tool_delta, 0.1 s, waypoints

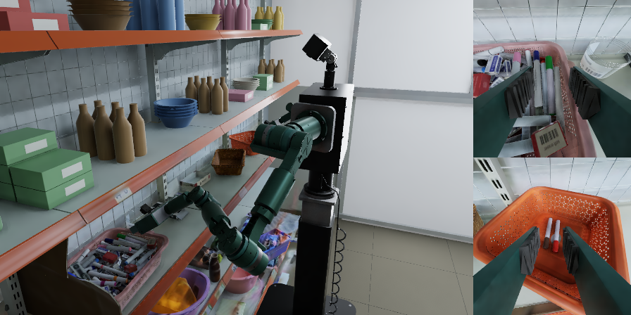R 161 646 2245, -72 58 39, 48 1 88, 28. L -344 649 1072, -74 59 33, 40 0 91, 40. Camera 779, 0 34 94, 100 0 0

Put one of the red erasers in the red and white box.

R500500501500500500501 L499484499501499499501
